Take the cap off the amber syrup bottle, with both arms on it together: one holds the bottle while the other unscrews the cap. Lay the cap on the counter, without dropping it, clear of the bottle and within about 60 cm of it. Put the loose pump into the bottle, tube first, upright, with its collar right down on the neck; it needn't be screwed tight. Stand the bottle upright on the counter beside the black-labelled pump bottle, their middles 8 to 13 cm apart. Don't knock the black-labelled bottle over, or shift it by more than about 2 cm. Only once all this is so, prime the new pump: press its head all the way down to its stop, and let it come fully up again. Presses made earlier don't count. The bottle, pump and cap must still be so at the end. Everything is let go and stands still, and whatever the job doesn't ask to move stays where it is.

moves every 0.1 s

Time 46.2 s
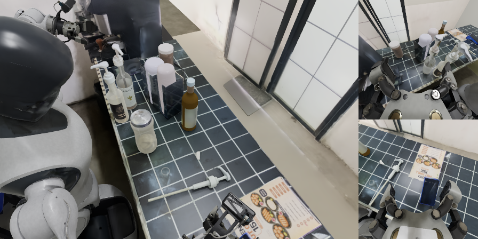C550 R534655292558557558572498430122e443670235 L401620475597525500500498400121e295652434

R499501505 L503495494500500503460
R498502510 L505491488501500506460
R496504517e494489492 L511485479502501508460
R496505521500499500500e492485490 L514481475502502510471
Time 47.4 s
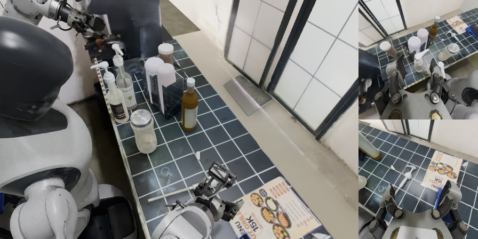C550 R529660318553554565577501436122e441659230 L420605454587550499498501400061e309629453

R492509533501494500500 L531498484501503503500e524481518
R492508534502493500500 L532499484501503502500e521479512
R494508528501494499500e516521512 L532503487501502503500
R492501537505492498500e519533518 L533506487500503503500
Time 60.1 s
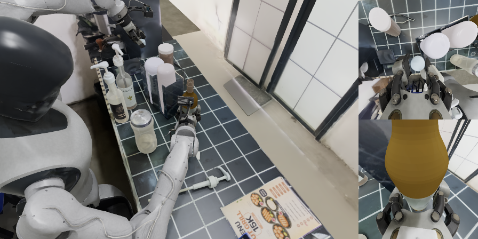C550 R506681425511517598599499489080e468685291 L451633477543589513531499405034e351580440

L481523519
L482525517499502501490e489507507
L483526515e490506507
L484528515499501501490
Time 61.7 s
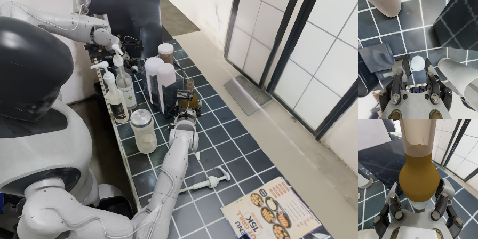C550 R505672424511519598599500488098e470681292 L433682492543590510523500403034e341593454

R501472497500500500500 L496524498
R501468497498500500500 L498528499
R501470498 L497525498500500501490
R500469499499500499500 L497526498
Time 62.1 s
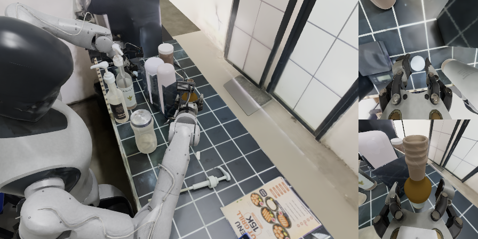C550 R506662422511521597599499488098e472677292 L432691492543590511523501403034e342596457

R499470499496500501500 L498530498
R500472499 L497525497
R501477500499500499500 L498521498
R500484500 L499520499
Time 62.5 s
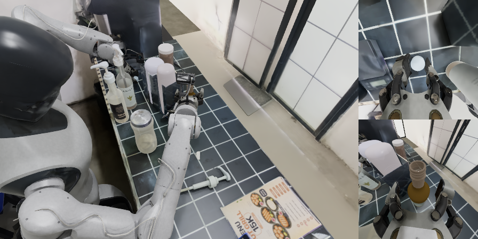C550 R506653422511525596599499489098e474672294 L432700492543590511523501403034e344599460

R500481500498500500500e503493509 L499521498
R500487500 L500514498
R500490501 L500512498
R500495501 L501510499
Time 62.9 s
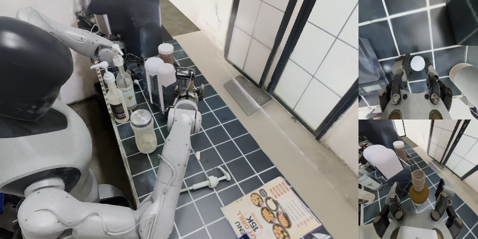C550 R506649422511527596599499489098e475670297 L431706492542590510523500403034e345602462

R500496500 L501510499
R500496500 L501507499
R500496500 L501506499
R500496500 L501506499
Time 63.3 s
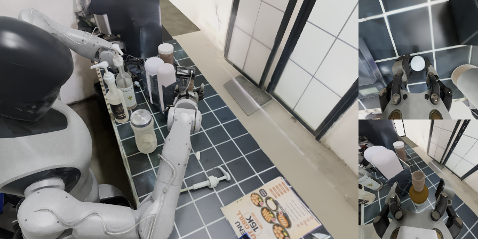C550 R506648422511527596599499489098e475670297 L431709492542590510523500403034e345603463

R500497501 L501506499
L501506500
L501504500
L501502500
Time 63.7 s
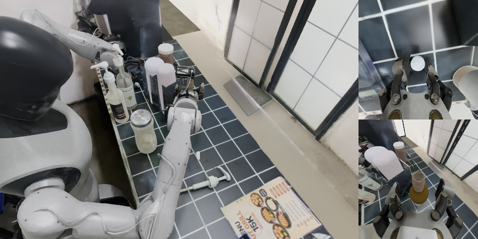C550 R506647422511527596599499489098e475669297 L432710492542590510523500403034e346604464

L500502499
R500499500499500500460 L500502499500500500522
R500500500499500500460 L500502499500500500522
R500500500500500500460 L500502499500500500519
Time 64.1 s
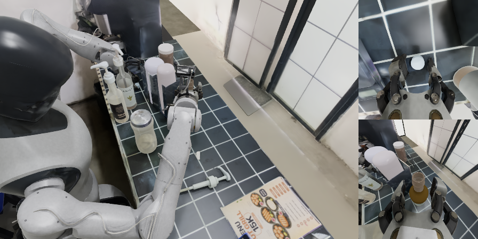C550 R506647422511527596599499489062e475669297 L432710492543590511523501403052e346604464

R500501500500500500460 L500502499499499500505
R500501500500500500460 L500502499
R500501500500500500460 L499502499
R500501500500500500470 L499502499
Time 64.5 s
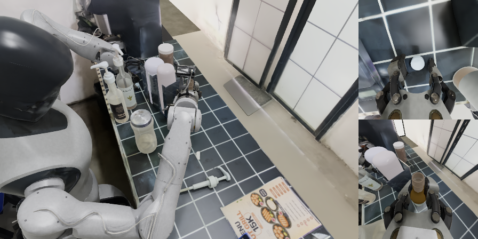C550 R506647422511527596599499489031e475669297 L432710492543590511523500403054e346604464

R500500500500500500470 L499502499
R500500500500500500470 L499502499
L499502499
R500497500 L499493499
R500494500 L499485499
R498490499 L499472500
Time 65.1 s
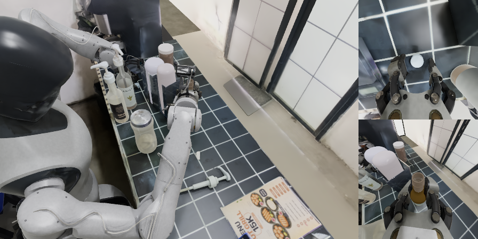C550 R506647422511528595599499488031e476669297 L431706491542590510524499403054e345602462

R496485498 L499464501
R496483498 L499464502
R490482495502498499490 L499464501
R486481493503497499490 L497463500
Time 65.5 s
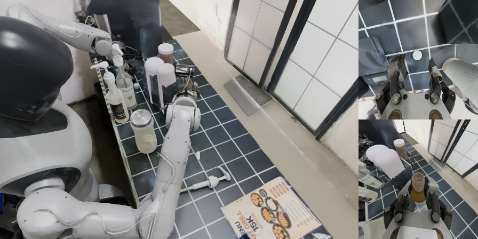C550 R503647420510531595599500490031e476668297 L430693491542590510524499403054e341596457

R484480492503497499490 L497461500
R490481494504499499490 L498474501
R485482493504498499490 L498474501
R477484490504496499490 L496468500
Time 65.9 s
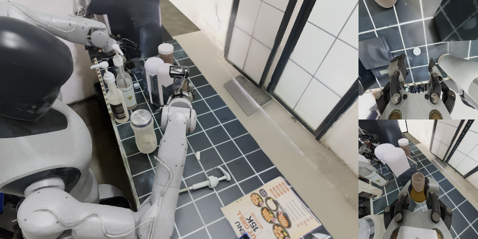C550 R497646418507531595600501493031e476669294 L429681490542590509523499403054e338592452

R479484492504497498490 L499471502
R478484494504497498490 L500482502
R473484494503496499490 L500488500e495501498
R466484497503495499490 L501492500e496502500
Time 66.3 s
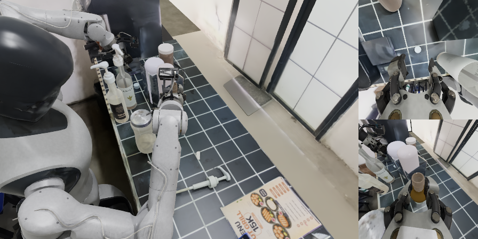C550 R487646415502531595600501498031e475671292 L428675491542590510524500403054e336590449

R465484499504496498490 L502495500
R466485502504496498490 L501498500
R466487504503496499490e498506509
R466488507503496499490e498505513
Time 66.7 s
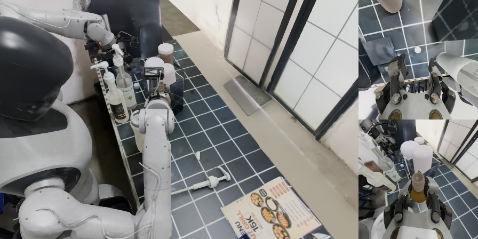C550 R474645416497531595600501503031e474673293 L428674491542590510524500403054e336591449

R465486509504495499490
R465485510504496499490
R466487512503496499490
R466487513503496498490
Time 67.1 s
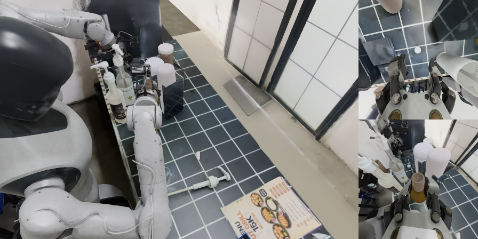C550 R461645420492531595600502508031e474674299 L428674491542590510524500403054e336591449

R467486514504496498490
R469486513504497498490
R473487512504497499490
R481487509504498499490
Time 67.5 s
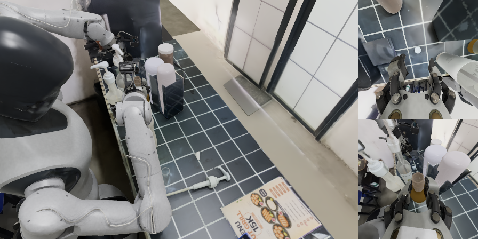C550 R451646425488531594599502512031e473674304 L428674491542590510524500403054e336591449

R487490506504499499490
R490493505504499498490
R492493504503499499490
R495495502503499499490
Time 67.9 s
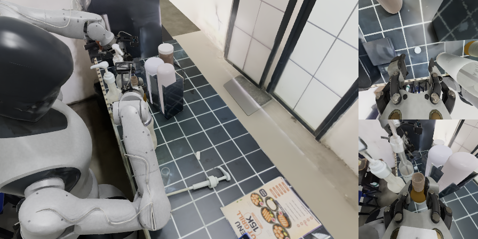C550 R447647427487530595599501513031e472674306 L428674491542590510524500403054e336591449

R498496501503500499490
R499498500
R499500500
R499501500
